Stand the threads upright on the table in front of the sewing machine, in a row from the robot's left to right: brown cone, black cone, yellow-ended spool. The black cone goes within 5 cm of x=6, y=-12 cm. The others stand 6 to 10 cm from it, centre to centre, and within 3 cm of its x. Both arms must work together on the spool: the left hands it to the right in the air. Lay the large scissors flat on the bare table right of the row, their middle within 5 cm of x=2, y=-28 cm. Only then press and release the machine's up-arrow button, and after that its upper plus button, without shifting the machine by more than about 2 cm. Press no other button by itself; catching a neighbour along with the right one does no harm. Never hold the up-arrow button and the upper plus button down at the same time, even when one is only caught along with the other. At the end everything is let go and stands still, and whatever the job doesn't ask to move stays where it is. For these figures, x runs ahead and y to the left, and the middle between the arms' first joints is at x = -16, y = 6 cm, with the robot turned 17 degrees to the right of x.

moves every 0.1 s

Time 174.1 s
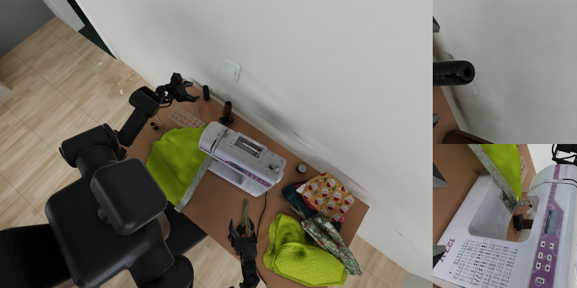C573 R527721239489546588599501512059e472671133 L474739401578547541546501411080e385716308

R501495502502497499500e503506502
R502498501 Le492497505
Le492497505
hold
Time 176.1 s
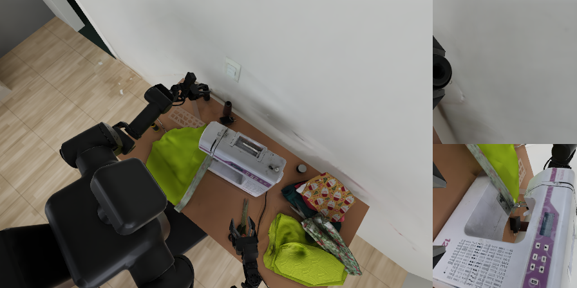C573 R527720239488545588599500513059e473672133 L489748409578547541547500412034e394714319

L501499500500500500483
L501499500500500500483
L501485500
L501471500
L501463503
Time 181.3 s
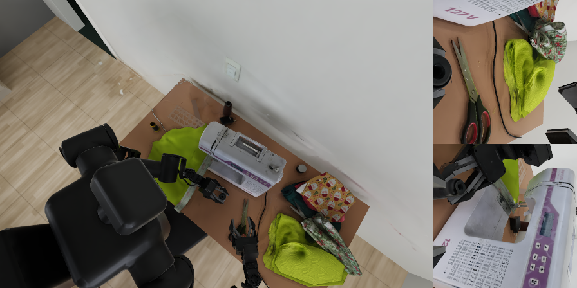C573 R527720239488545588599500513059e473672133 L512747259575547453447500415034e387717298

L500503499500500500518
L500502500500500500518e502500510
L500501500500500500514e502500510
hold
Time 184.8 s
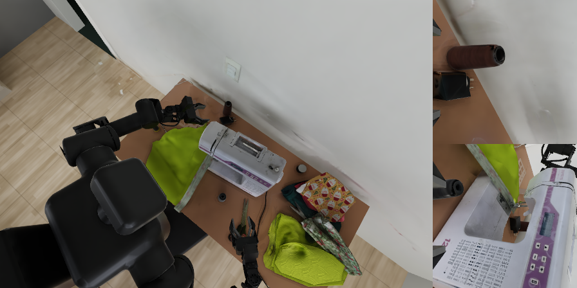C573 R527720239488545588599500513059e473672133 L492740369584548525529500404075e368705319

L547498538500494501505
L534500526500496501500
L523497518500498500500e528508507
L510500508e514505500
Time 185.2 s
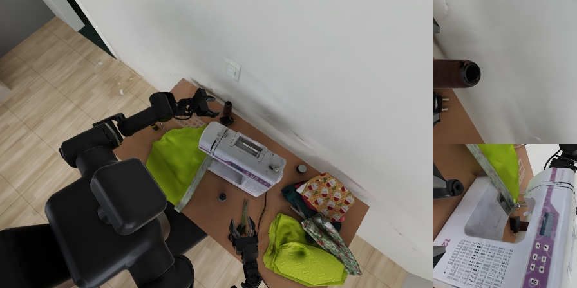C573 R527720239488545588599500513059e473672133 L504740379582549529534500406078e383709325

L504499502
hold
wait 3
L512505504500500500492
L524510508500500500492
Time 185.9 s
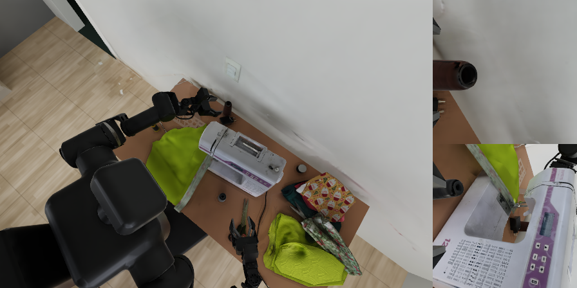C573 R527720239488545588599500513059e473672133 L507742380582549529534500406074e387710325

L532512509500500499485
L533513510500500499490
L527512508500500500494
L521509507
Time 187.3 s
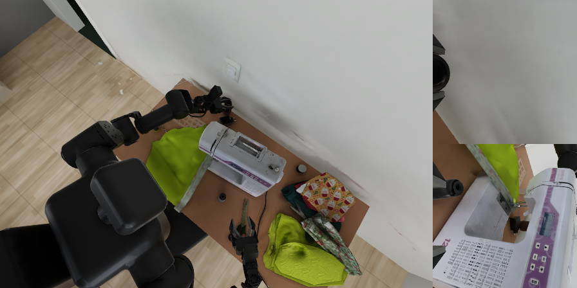C573 R527720239488545588599500513059e473672133 L520741383582550529534499406038e401710329

L501465504
L501473503
L500486502e503501499
L501492502e502502497
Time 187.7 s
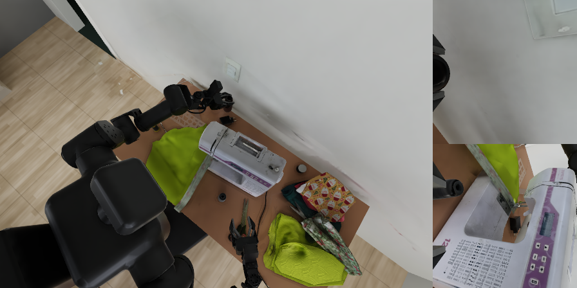C573 R527720239488545588599500513059e473672133 L521733384582549529534500406038e401710331

L500497501
L500497501
L500498501
L500498501
L500498501
hold
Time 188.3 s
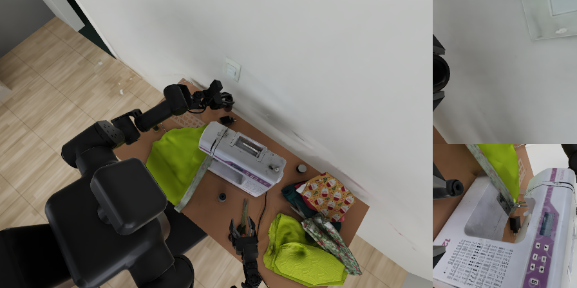C573 R527720239488545588599500513059e473672133 L521732384582549530534500406038e401710330

hold
hold
L490495493500502499490
L480490485500503499490
L464486476501505499490
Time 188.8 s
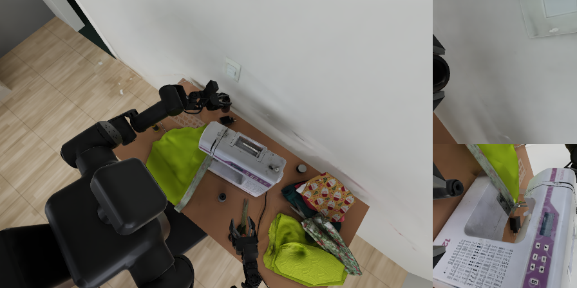C573 R527720239488545588599500513059e473672133 L515729380584547527531499405038e395710329

L456482468501507498490
L449486465500507499490
L448489463500507499490
L447494463500507499490e443487465
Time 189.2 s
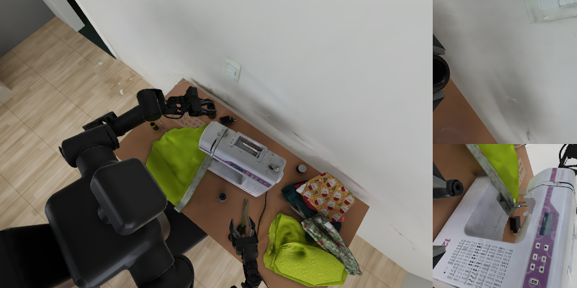C573 R527720239488545588599500513059e473672133 L496722365588544518520499402038e372706321

L446498462500507499490e444482459
L445501463500506499490
L445502462500506499490
L445503462500506499490
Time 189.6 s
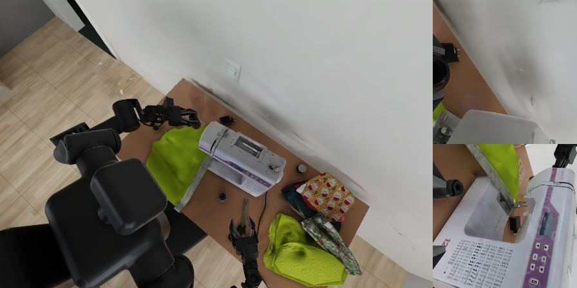C573 R527720239488545588599500513059e473672133 L475720350591540508509500400038e351695303

L445504462500506500490
L448504458499507500490
L452503454499507499490
L470503449499512500490e483462470
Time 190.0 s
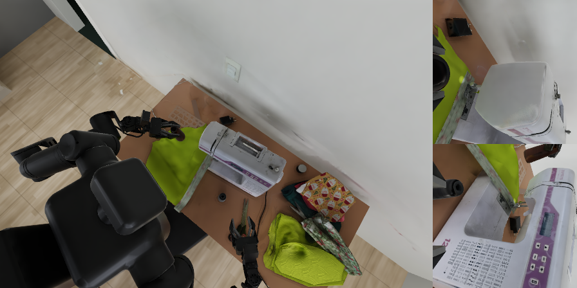C573 R527720239488545588599500513059e473672133 L456719332593537497496501400038e338679286

L485504444499518500490
L508501442499523499490
L522503442498524500490
L535499444499525499490
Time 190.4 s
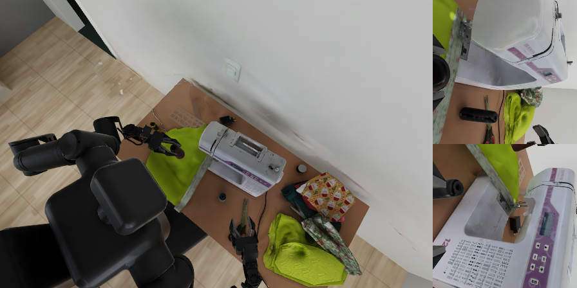C573 R527720239488545588599500513059e473672133 L460720308587537467465500406038e337677292

L539498447499524499490
L543497450500518499490
L545497451501512500490
L547495452501506501490
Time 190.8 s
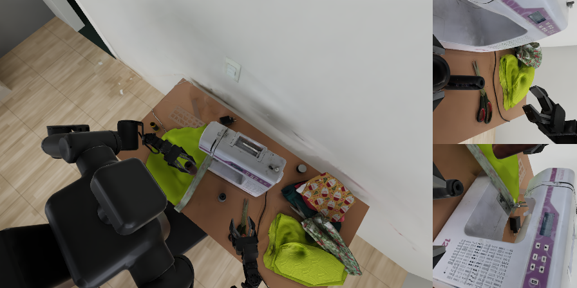C573 R527720239488545588599500513059e473672133 L477721289577540450446499416038e350692309

L549494454501502501490e554551506
L548499456501501501490e558548496
L547505458501500502490
L529526473502500503490
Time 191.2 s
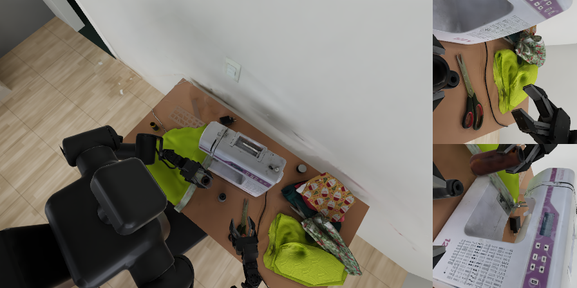C573 R527720239488545588599500513059e473672133 L495724273576544452447500415038e369709308

L513541485502501502490
L502553495502500504490
L500550498501499504490
L498539499500499503490
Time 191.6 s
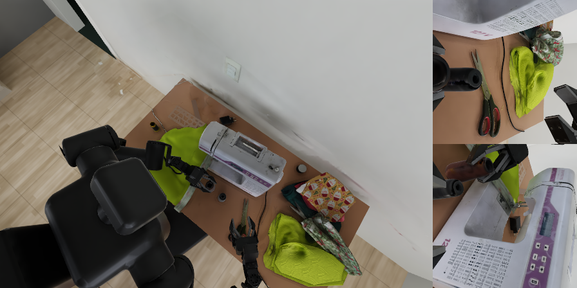C573 R527720239488545588599500513059e473672133 L497742271575547453447501415038e372711307

L498528498
L499516498
L499509498
L499504499500500501518
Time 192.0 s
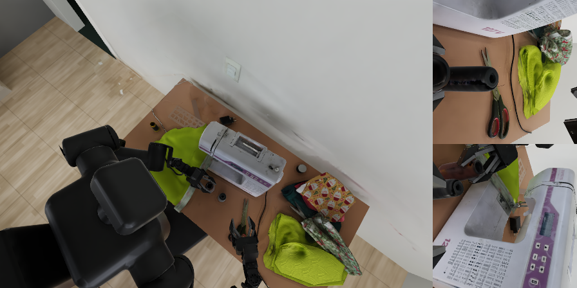C573 R527720239488545588599500513059e473672133 L497747271574548454447500415039e372711307

L499503499500500501518
L499501499500500500514
hold
L499502499
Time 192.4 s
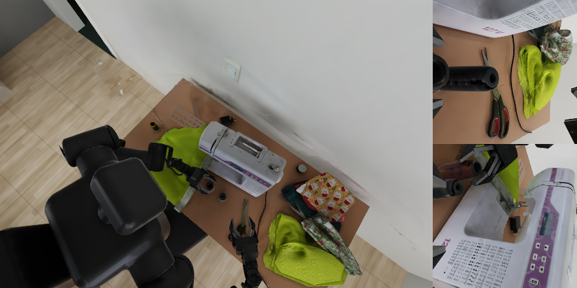C573 R527720239488545588599500513059e473672133 L497747271574548454447500415054e371710307

L499502499
L499502499
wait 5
L489493507
L478486514
L466477524499498498507
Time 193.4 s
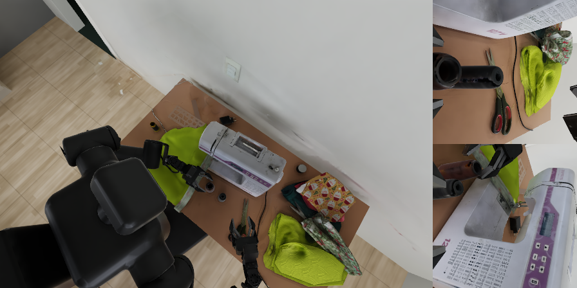C573 R527720239488545588599500513059e473672133 L490744275575548454447500415055e365705309

L457472530497496495507
L452476536497494494505
L450481538496492493500
L449489541498490497500e456445489
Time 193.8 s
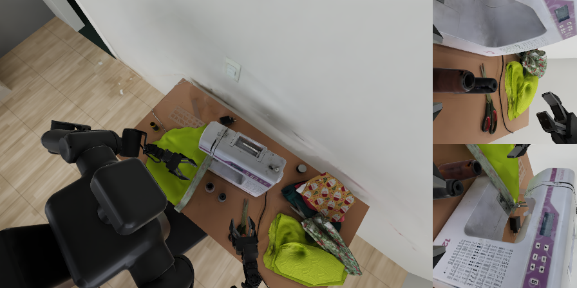C573 R527720239488545588599500513059e473672133 L472733289583537459455500410061e345686311

L447499544500489503500e463447482
L448501544500489503500
L448504545501489503500
L448506546501488504506
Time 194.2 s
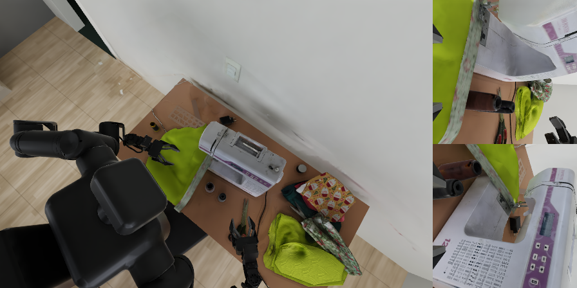C573 R527720239488545588599500513059e473672133 L452733307588539472470500405062e334668303

L449504546501488503506
L449504546501488503507e493479471
L449504546500488503500e496485473
L450503547501487502500
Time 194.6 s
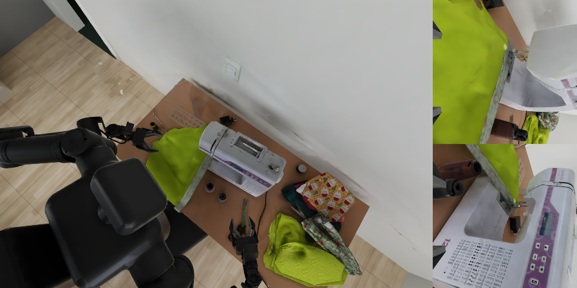C573 R527720239488545588599500513059e473672133 L432734325590541487486499401069e331659293

L451503546501488502500
L451505545501488502500
L452507545501488502500
L459515540500489504505
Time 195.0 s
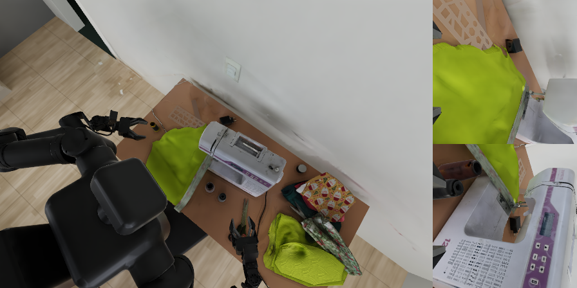C573 R527720239488545588599500513059e473672133 L412737343590544503503499400070e331658290

L467521535501490504505e504517495
L477520527501493503500e505520495
L483519522500493503500
L493510512500497502500
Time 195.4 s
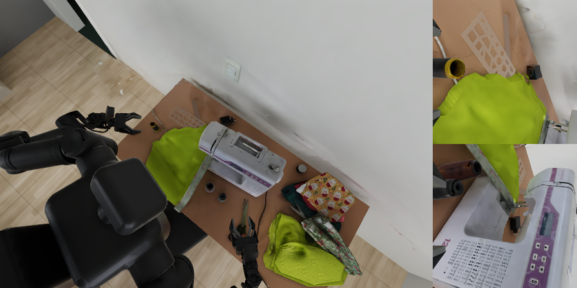C573 R527720239488545588599500513059e473672133 L403745353586549511513500401073e332663290

L499502504
hold
hold
hold
L511505503500500499490
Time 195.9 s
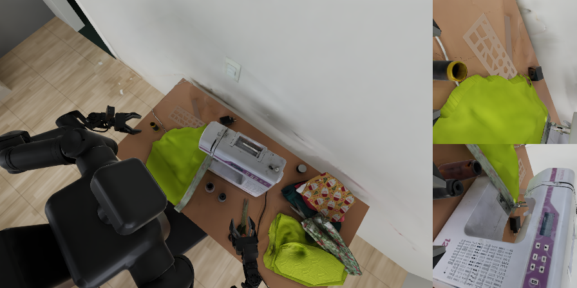C573 R527720239488545588599500513059e473672133 L403746354586549512513500401072e332664291

L522511505500500499490
L528514505500500500483
L529514505500500500489
L526511503500501499493
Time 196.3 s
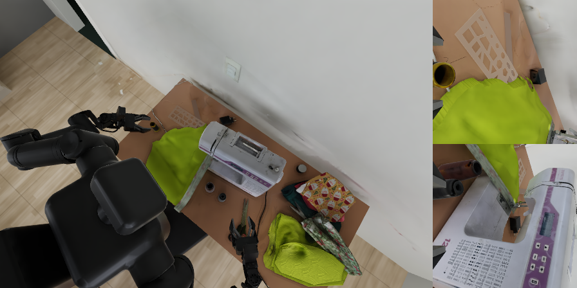C573 R527720239488545588599500513060e473672133 L413751356586549512514500401055e334670294

L522509502
L511506501500500500460
L503502500500500500460
L500500499500500500470
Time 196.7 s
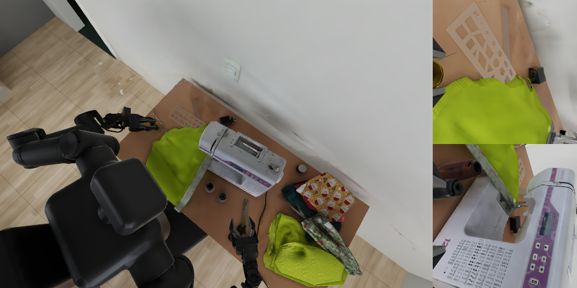C573 R527720239488545588599500513060e473672133 L417753356586549512514500401030e335673296

L500500499500500500484
L500500499500500500484
L500500499500500500484
L500486500
L500472500
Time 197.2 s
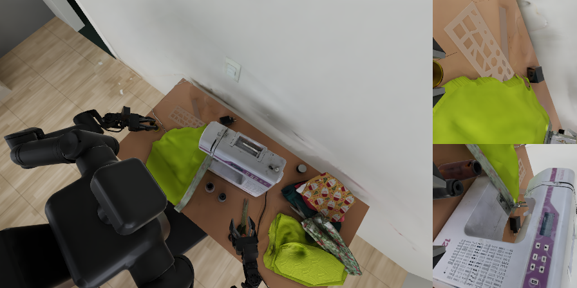C573 R527720239488545588599500513060e473672133 L417750356587549511513499401030e334671295

L500467501e493480490
L500469500e495483488
L500481501
L499493501
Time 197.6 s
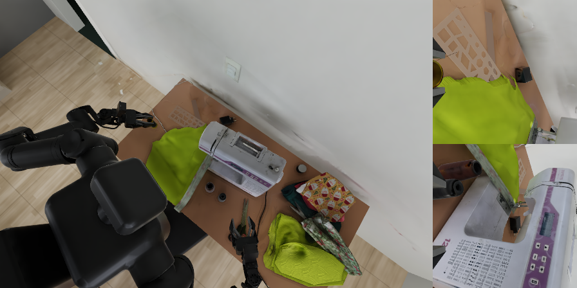C573 R527720239488545588599500513060e473672133 L417740356586549512513500401030e332664292

hold
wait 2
L507491492500503498490
L514484484500506497490
L522476474501510496490
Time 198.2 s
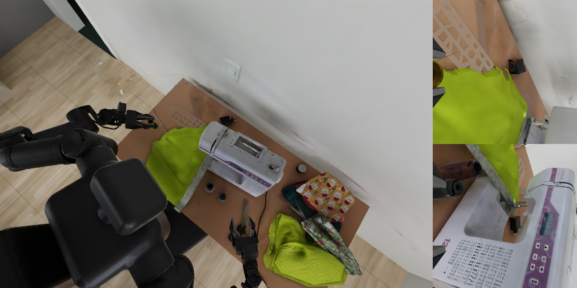C573 R527720239488545588599500513060e473672133 L421736352588546506507499400030e332663292

L527472467501512495490
L531473463500513496490
L533477461500514496490
L535481458500515497490e500502503
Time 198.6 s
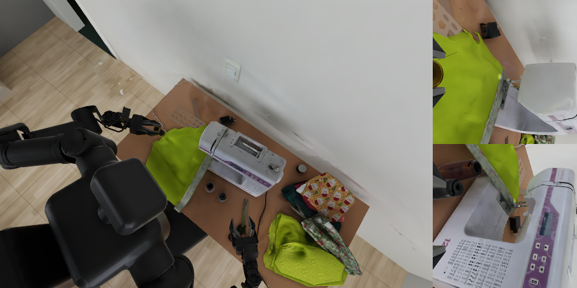C573 R527720239488545588599500513060e473672133 L434726336590541489488500401030e331660294

L536485456500515499490e501505506
L539488457500514498490
L539491456500514498490
L539493455499514499490
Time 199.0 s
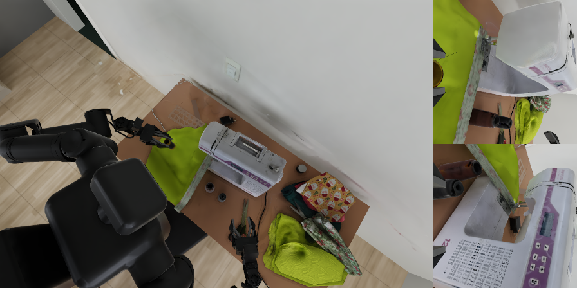C573 R527720239488545588599500513060e473672133 L449722318587541471469500405030e332663300

L539493455499514499490
L539493455500514498490e514526532
L539492455500514498490e520531535
L541491456500513498490
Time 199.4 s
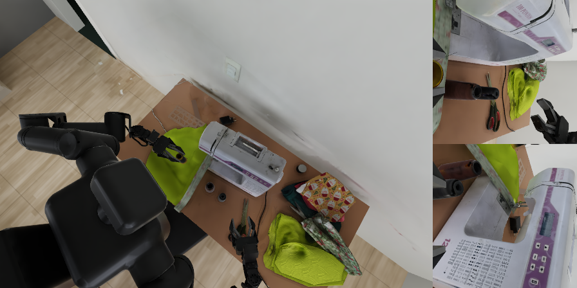C573 R527720239488545588599500513060e473672133 L464721300580540455452499412030e339674314

L542490457501513499490
R490498509499494500500 L545489458501508500490
R481497518498489500500 L548487458502503501490
R473495526498485499500 L549485457502501501490
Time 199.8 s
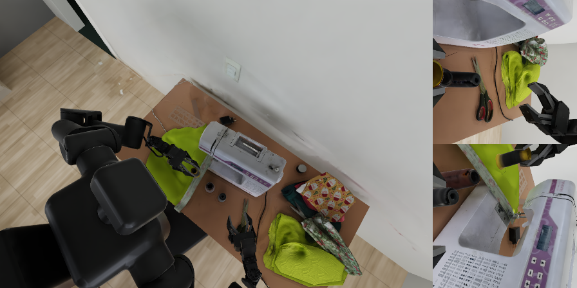C573 R522719244480547586597500523060e479671134 L482719284575545451446498416030e358692326

R470495528498484499500 L551482458502501500490
R469494529499483499500 L549483460502501500490
R470494529499483499500 L546483462502501500490
R474495525498486499500 L534488471
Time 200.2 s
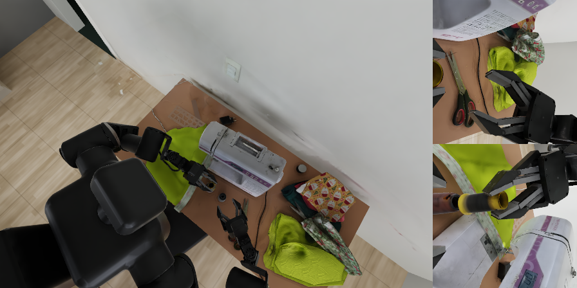C573 R510717255462549578590500544060e494670136 L500714269573548452446499416030e387712320

R478496521498488499500e533499514 L524491480501501500490
R488498512499493499500e517502509 L512498492
R496498504 L505497498
hold
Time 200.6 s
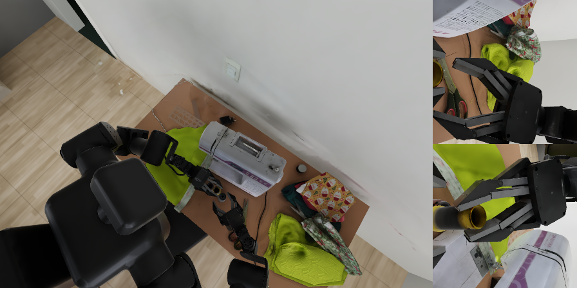C573 R506717260456550574586500551060e502670140 L504713265573549452445499416030e396715318

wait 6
R497506507
R494511514
R492513517500500500495
R492512517501500500495
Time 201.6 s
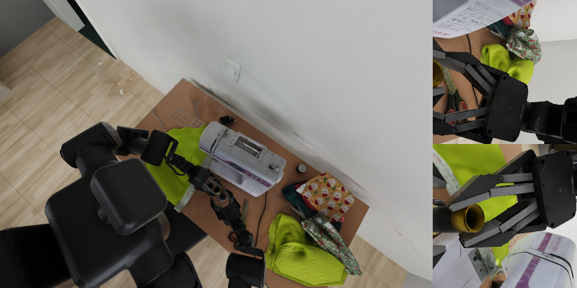C573 R503721264456551574586500551057e505673143 L504713266573549452445499416030e396715318

R493509516
R494508514
R497504509500500501460
R499501504500501501460
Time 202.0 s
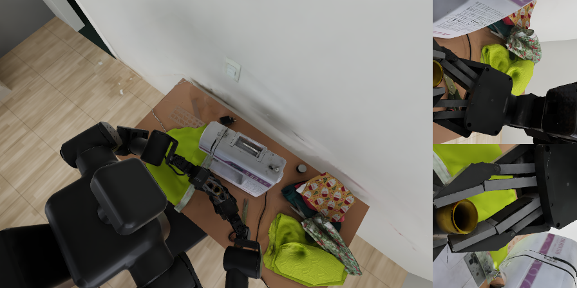C573 R501724269456550574586500551039e505679146 L504713265573549452445499416030e396715318

R501500501500501500472
R499499501501500500481
R499499501501500500481
R499499501500500501481
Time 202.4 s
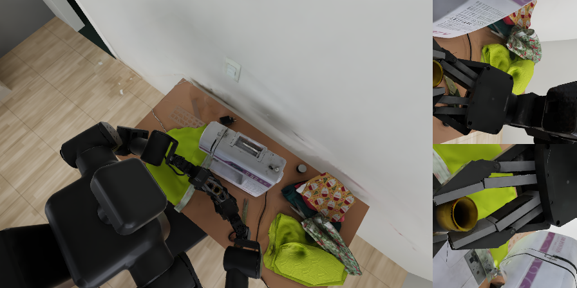C573 R501724269456550574586500551035e505679146 L504713265573549452445499416030e397715318

hold
hold
hold
hold
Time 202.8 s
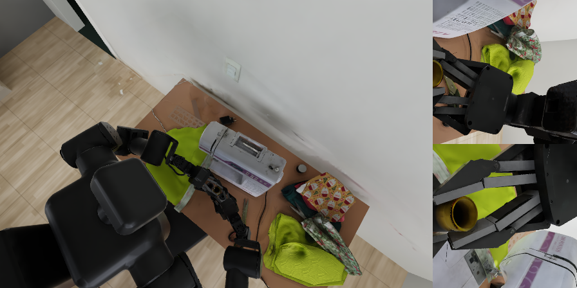C573 R501724269456550574586500551035e505679146 L504713266573549452445499416030e396715318

L500500500500500499520
L500500500500500499520
R510501492500501500490 L489503506500500500518
R522501484 L478505512499500500507
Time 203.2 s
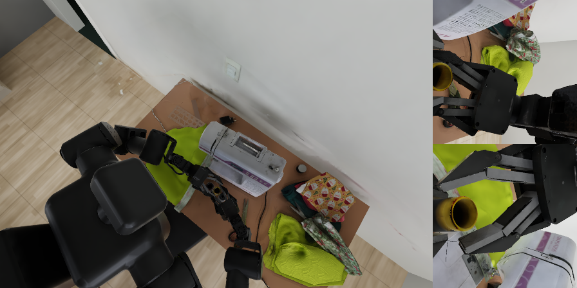C573 R503723267455549575586500551035e504677145 L502713267574548452446500416050e390713320

R538504471499503499490 L464507521498500498507
R547503464499504499490 L455509528498501497505
R547516464498505499490 L450513530498500498507
R543525468498506499490e487506496 L451512530498500499505
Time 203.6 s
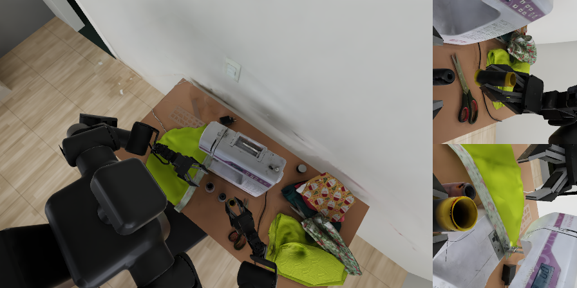C573 R519726254459549577588500547035e503672141 L485715279576541450445501416057e363698326

R526539480499506500490e487520503 L461512522499500500505
R513547493500505500490 L473511516
R503552498499504501490 L485506507
R503551500499504500490 L494503502e497490506
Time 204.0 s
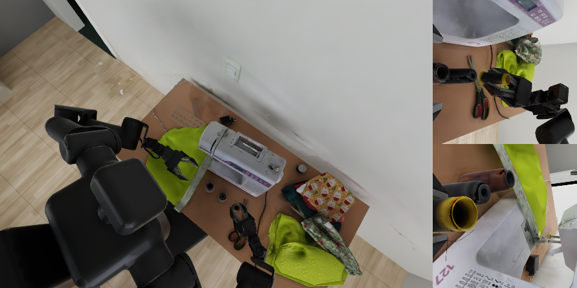C573 R524745251464550579591500542035e498682144 L476718284577541451446500416061e351684327

R502548501500503500490 Le501495507
R503544501500503500490
R503534500
R502524499e492517512
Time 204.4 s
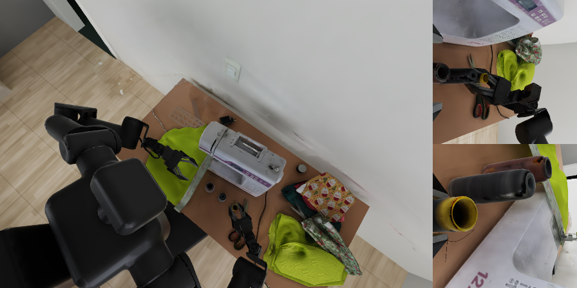C573 R524761251466550580592500540035e495692150 L476718284577541451446500416061e351684329

R502514499e494511508
R503507500
R504502499500501500518
R502501498500501500518
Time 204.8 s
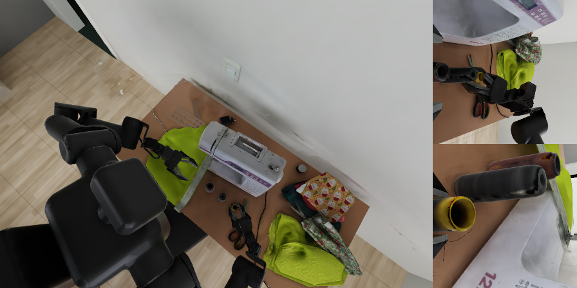C573 R524763251466549580592500539043e493694152 L476718284576541450445500416061e351683329

R501501498499501500514
R502502498 Le501497505
R503501499 Le501497505
R502501499
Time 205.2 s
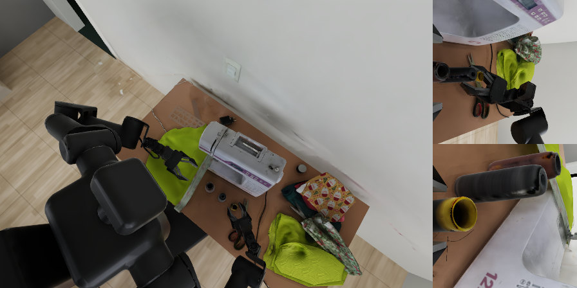C573 R524763251466550580592500539051e493694152 L476718284576541450445500416061e351683330

R502501499
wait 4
R505493489
R509485478
R509468485501507500500
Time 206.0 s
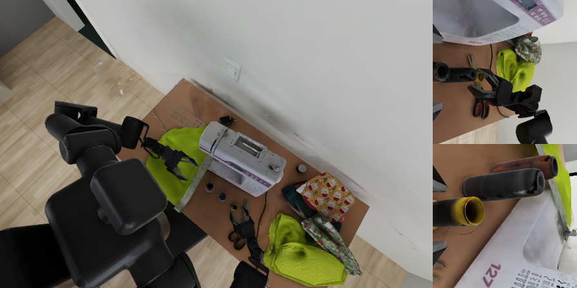C573 R528758246469550581594500535051e493689148 L476718284576541450445500416061e351683330

R506454497503514500500
R498447512504518500500
R494446522503521500500
R491444528504521500500
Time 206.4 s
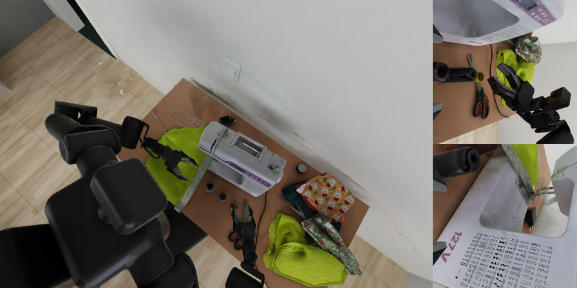C573 R530737252495546588600498506051e487680139 L476718284576541450445500416061e351683330

R492443529505521500500e466504495
R494444532505521500500e469516504
R497442535506521500500
R497452532505517500482
